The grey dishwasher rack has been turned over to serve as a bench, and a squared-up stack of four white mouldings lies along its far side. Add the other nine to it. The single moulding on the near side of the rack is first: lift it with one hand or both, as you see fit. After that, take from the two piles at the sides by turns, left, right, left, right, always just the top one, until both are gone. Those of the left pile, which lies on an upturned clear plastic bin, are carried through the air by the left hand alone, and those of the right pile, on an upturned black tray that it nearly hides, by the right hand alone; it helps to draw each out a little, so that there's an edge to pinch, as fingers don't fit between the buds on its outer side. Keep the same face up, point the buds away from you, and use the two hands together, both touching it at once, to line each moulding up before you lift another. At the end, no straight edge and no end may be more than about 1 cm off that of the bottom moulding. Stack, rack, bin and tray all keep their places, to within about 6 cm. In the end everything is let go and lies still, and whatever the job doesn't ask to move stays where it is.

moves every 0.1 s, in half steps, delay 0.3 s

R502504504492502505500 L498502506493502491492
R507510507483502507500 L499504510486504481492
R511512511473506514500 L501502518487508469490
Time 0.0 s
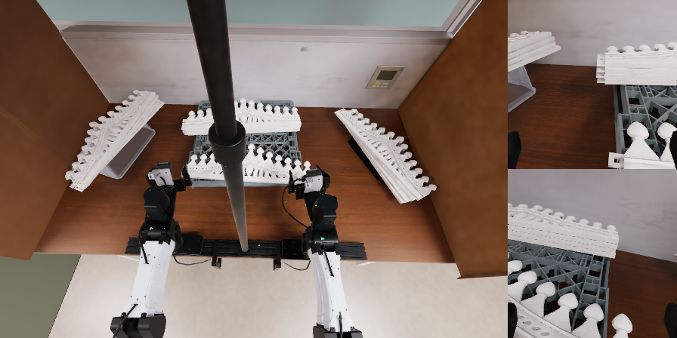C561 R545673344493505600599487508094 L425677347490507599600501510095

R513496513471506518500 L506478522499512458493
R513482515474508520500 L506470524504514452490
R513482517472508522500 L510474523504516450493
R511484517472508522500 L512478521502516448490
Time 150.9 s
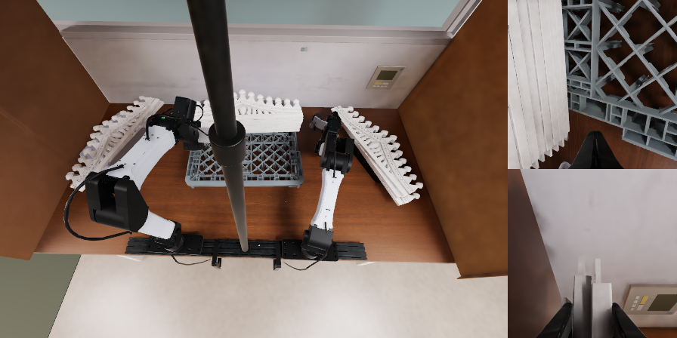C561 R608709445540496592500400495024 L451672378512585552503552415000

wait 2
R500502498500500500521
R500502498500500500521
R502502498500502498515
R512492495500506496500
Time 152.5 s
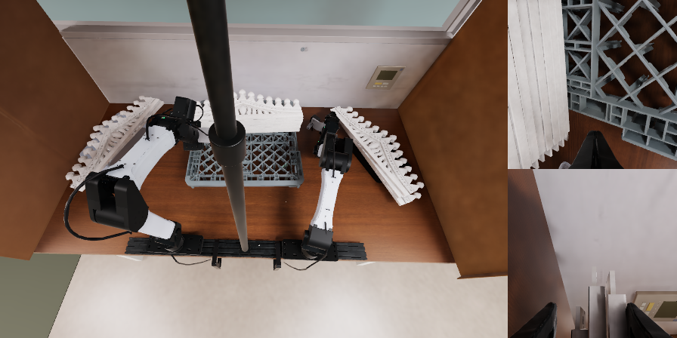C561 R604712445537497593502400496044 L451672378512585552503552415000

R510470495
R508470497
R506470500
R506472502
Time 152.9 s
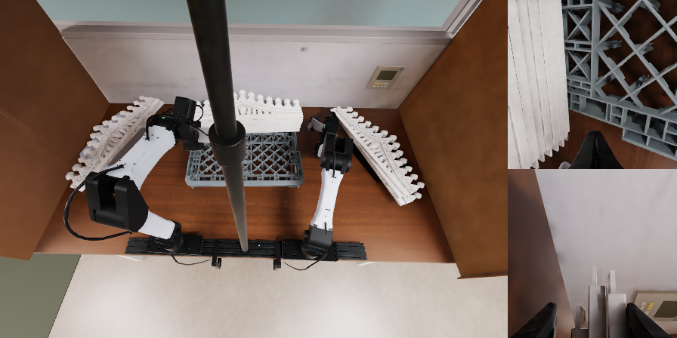C561 R604712444537498593502400497044 L451672378512585552503552415000

R504476504
R502484502
R502494502
hold
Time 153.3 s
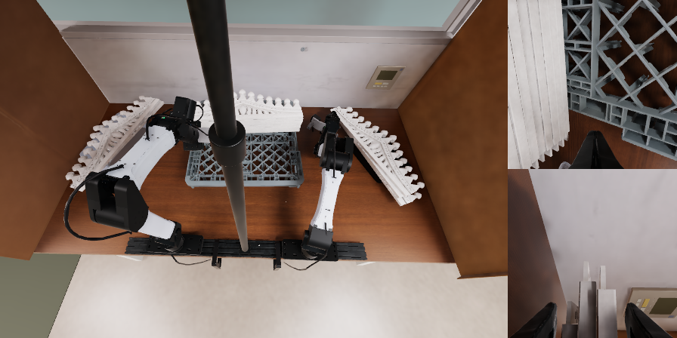C561 R605709444538497592501400496044 L451672378512585552503552415000

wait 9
R502494506
R505490510
R505490510
R502492506
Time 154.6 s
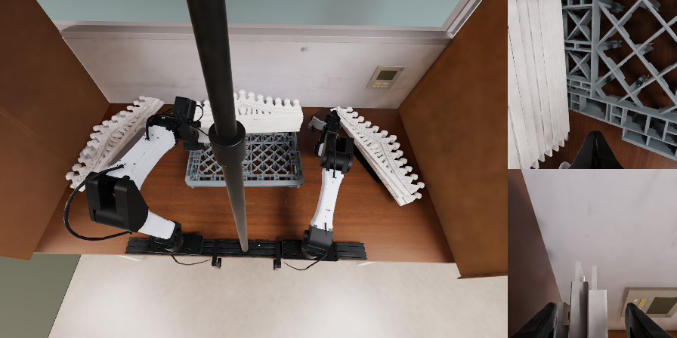C561 R605708444538497592501400496044 L451672378512585552503552415000

hold
hold
hold
R502500502500500500462
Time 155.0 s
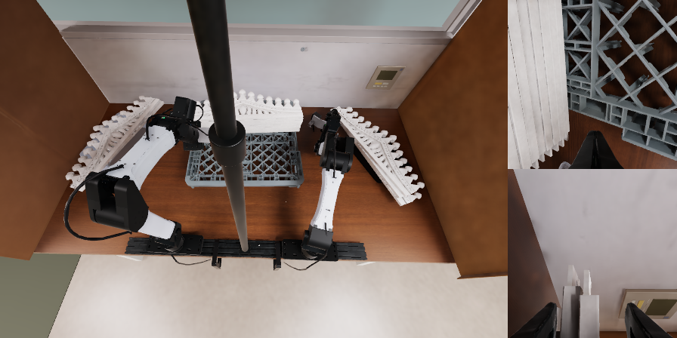C561 R605707445538496592501400496044 L451672378512585552503552415000

R502500502500500500462
R502502500500500500485
R500500500500500500495
R500500500500500500495
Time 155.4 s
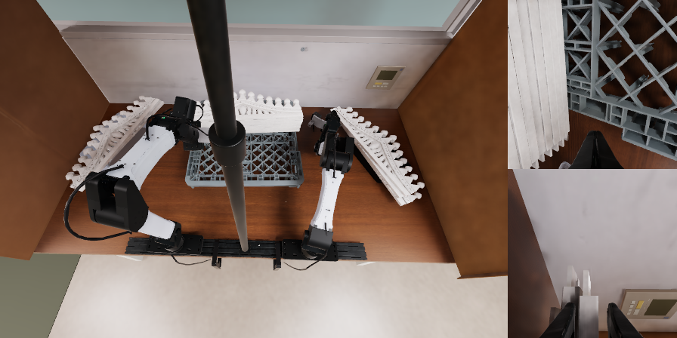C561 R605707445538496592501400496017 L451672378512585552503552415000

R500500500500500500495
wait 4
R500492500500500498490
R500482500
R500470500498500494490
R500456500497500492490
R500446500499500490490
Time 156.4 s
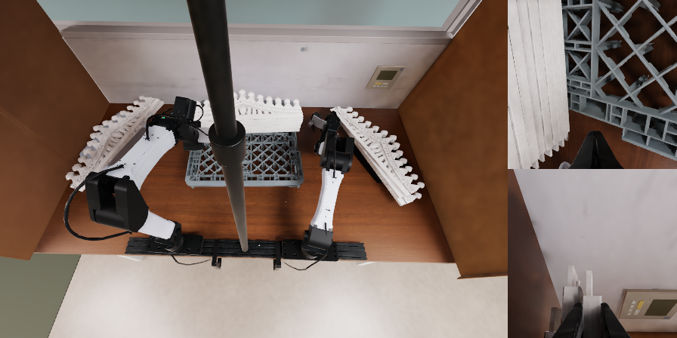C561 R605707445538497592501400496012 L451672378512585552503552415000

R500440500501500488490
R500448498501500488490
R498458498501500488490
R498468496499500488490
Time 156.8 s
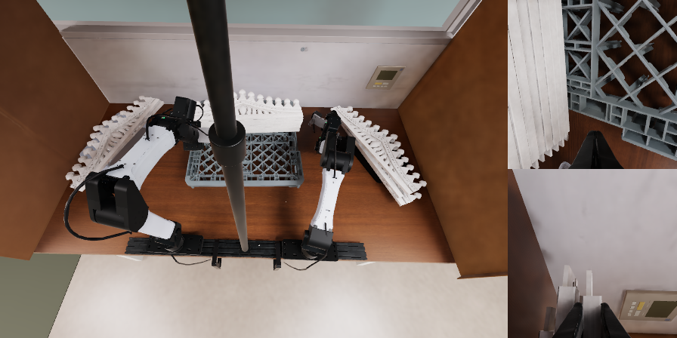C561 R605706445538499592501400498012 L451672378512585552503552415000

R498474496499500488490
R498474496499500488490
R498472496499500488490
R498476496499500490490
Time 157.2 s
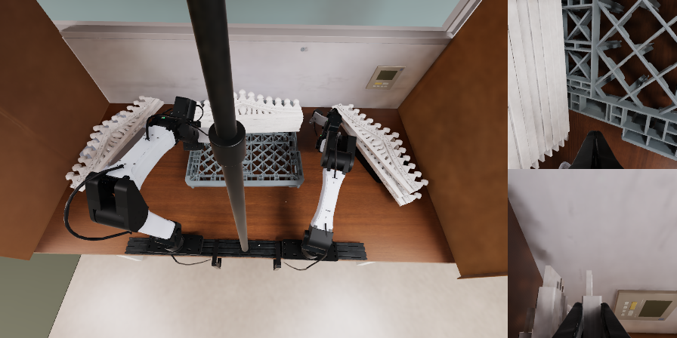C561 R606703446538498592501400497012 L451672378512585552503552415000

R498486496500500494490
R498500496
R498510498
R498510498
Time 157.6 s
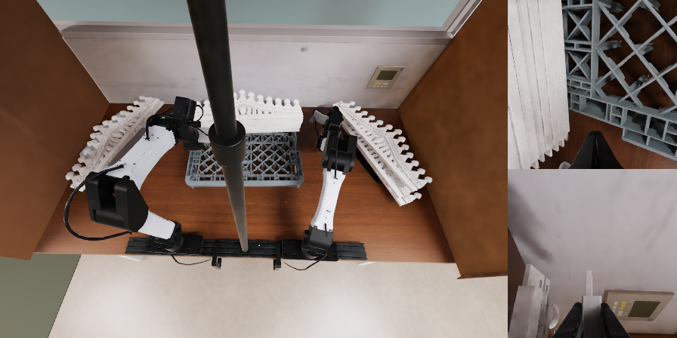C561 R606699446538496592497400497012 L451672378512585552503552415000

R498506500
R498506500
R498506500
R500506500
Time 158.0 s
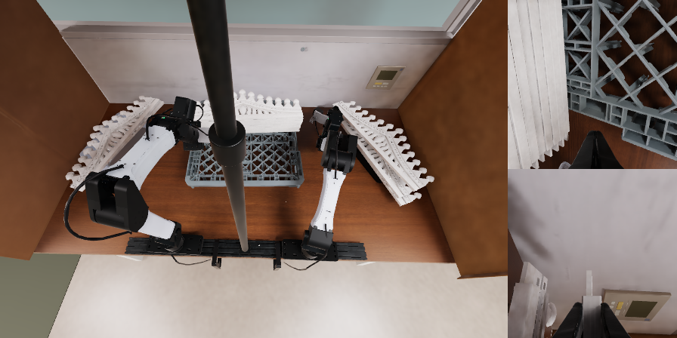C561 R606699445538496592496400497012 L451672378512585552503552415000

R500504500
R500506500
R500506500
R501506486
R504506472
R509504457
R514486449
R516466451
R513464459
R505472467
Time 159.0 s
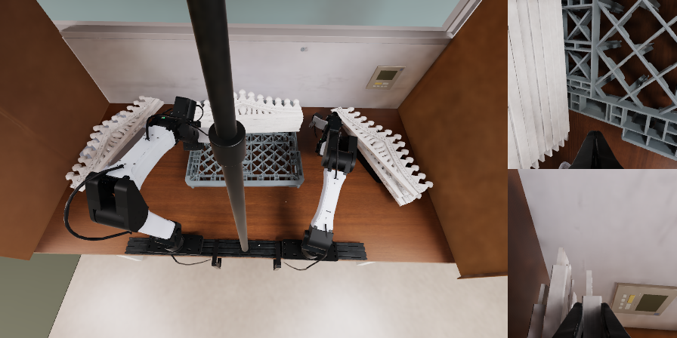C561 R606704439539499592497400500012 L451672378512585552503552414000

R499480482
R499486486
R499486488
R503484486504496502490
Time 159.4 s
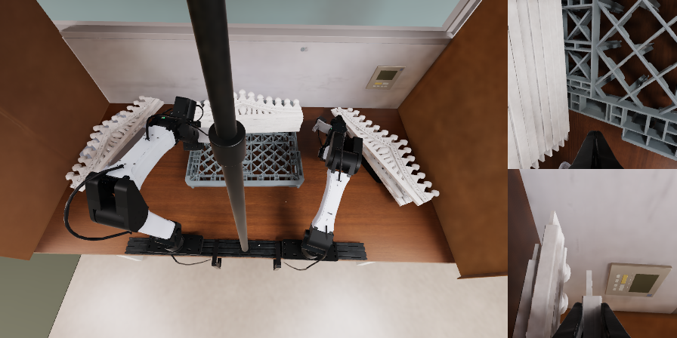C561 R608702432540498592497400499012 L451672378512585552503552414000

R505484486504496504490
R503488490506498505490
R502492496509498507490
R498494500507496509490
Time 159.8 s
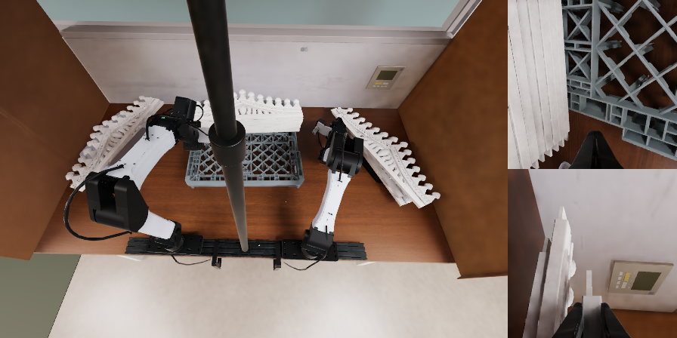C561 R608703430540498592497400499012 L451672378512585552503552414000

R498500502503496508490
R498502502502496506490
hold
hold
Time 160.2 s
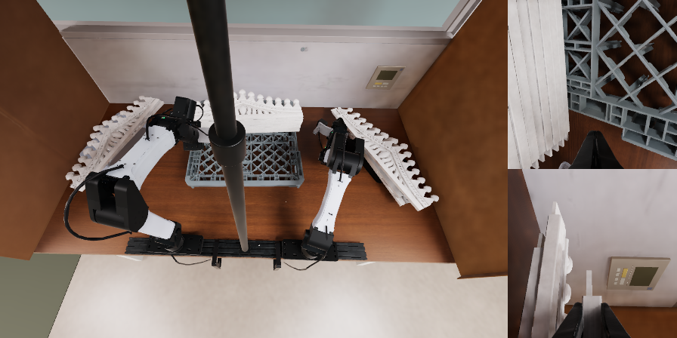C561 R608702429540496592499400496012 L451672378512585552503552414000

hold
hold
hold
hold
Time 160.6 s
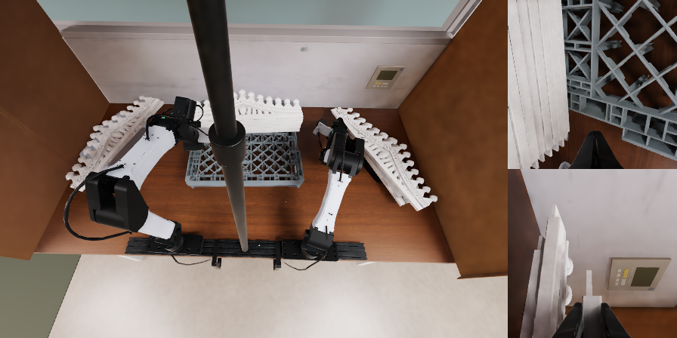C561 R608702429539496592501400496012 L451672378512585552503552414000

hold
hold
hold
R502506500
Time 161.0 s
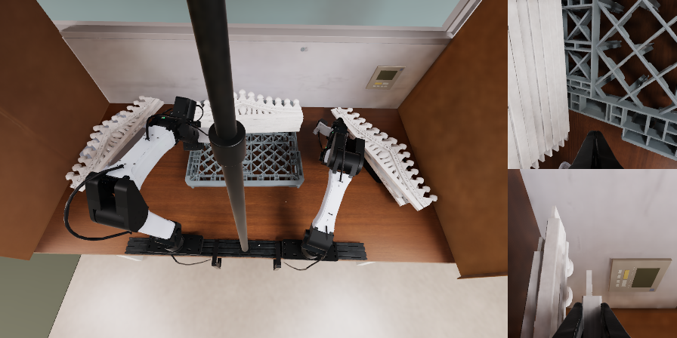C561 R608702429538496592501400495012 L451672378512585552503552414000

R502510500
R502518500
R500528500
R500538500
R500548500
R500548502494500500490
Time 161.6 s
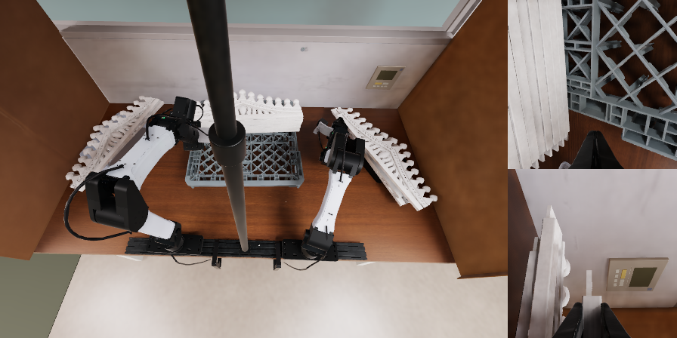C561 R608700429538494592501400494012 L451672378512585552503552414000

R500536502
R500526502496500500535
R500520504498502500535
R500522504498500502522
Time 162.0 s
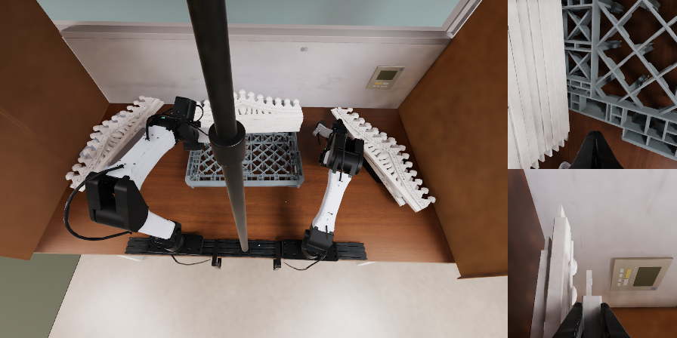C561 R608704428538495592501400494012 L451672378512585552503552414000

R500522504
R500526502497500506500
R500524500497500506500
R489518487
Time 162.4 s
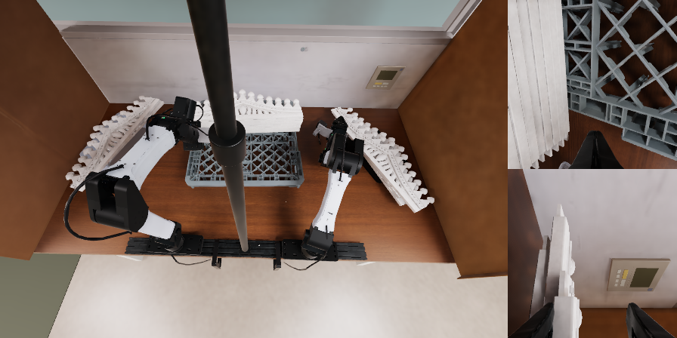C561 R608703429538494592499400494046 L451672378512585552503552414000

R478512474
R460508455
R447504442
R452480430
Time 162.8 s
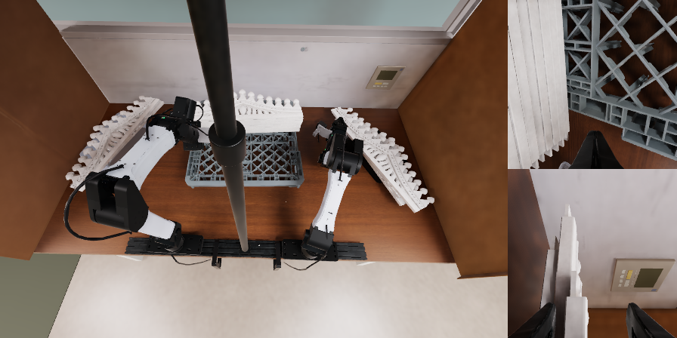C561 R608705428538495592499400495046 L451672378512585552503552414000

R458450427
R486440421506502500500
R503446417
R512456421
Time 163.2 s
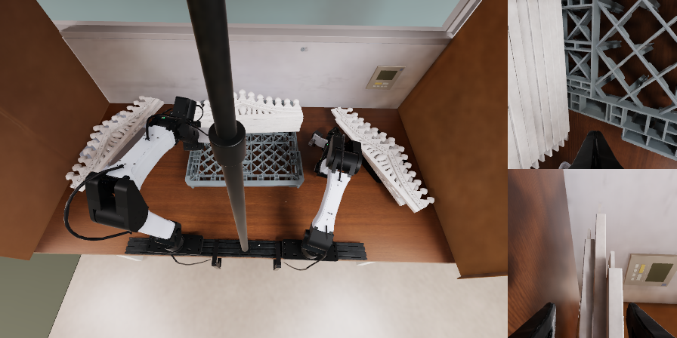C561 R603711418538499593501400499046 L451672378512585552503552414000

R523460416498500500500
R521460416496498500500
R515456418496496500500
R513458419496494500500
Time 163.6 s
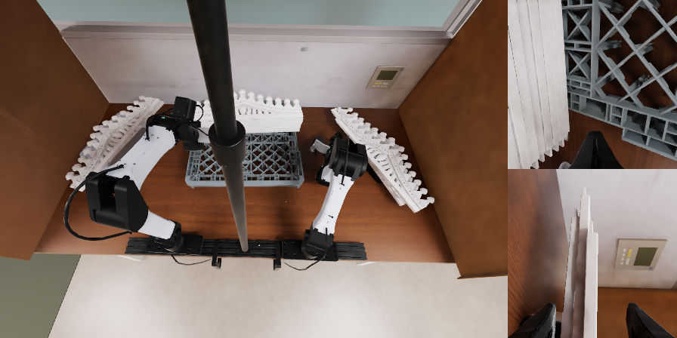C561 R603707405540499592501400499046 L451672378512585552503552414000

R511464417496494500500
R509470419494492498500
R507476419496492498500
R507476419498492498500
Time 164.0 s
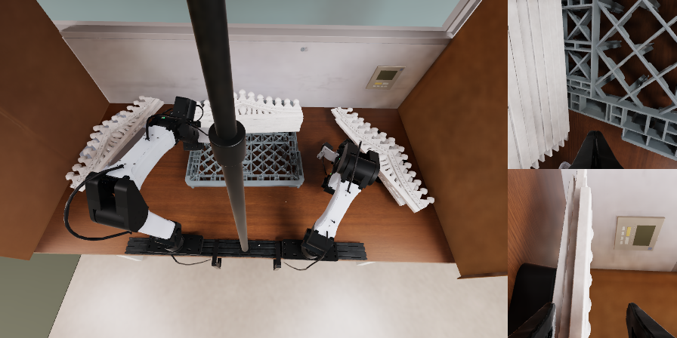C561 R609702390541503591503400502046 L451672378512585552503552414000

R508478421498492498500
R508474421500490498500
R507474419498490496500
R504478421498490498500
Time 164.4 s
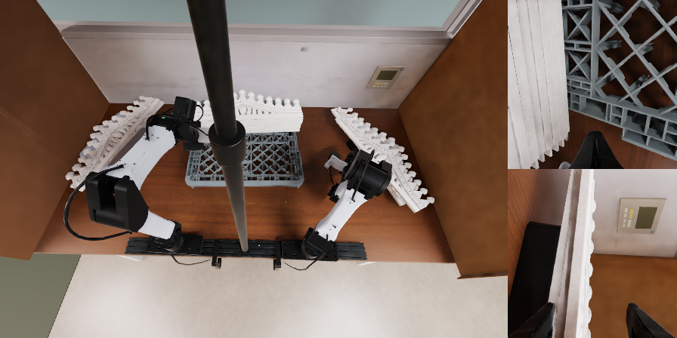C561 R614701378542506591504400505046 L451672378512585552503552414000

R502482424500488498500
R502488424500488498500
R500490424502488498500
R500486426502488496500
